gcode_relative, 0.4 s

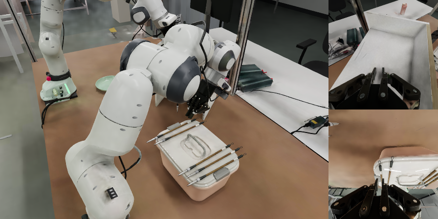R 461 -273 212, -57 -5 -82, 10 -100 0, 16. L 630 93 333, 42 -30 -86, -56 -83 1, 23. Camera -12 -938 878, 36 70 -62, 89 -46 -1

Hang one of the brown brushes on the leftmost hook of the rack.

T1 G91 G1 X-2.4 Y-1.7 Z-19.4 A0.0 B-0.1 C1.0 S16.2
T2 G91 G1 X0.0 Y0.0 Z0.0 A0.0 B0.0 C0.0 S23.2
